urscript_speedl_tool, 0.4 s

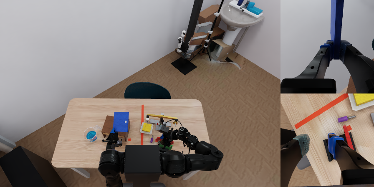R 122 1089 384, -58 81 8, 45 23 86, 31. L -181 1061 444, 16 -45 88, 60 75 28, 8. Camera 1279, -1 82 57, 100 1 0

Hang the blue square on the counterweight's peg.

speedl(in_tool([0.124, -0.022, -0.005, 0.13, 0.05, 0.39]), a=5) # right
rq_move(170) # right
speedl(in_tool([0.003, 0.001, 0.001, -0.01, 0.00, 0.00]), a=5) # left
rq_move(255) # left
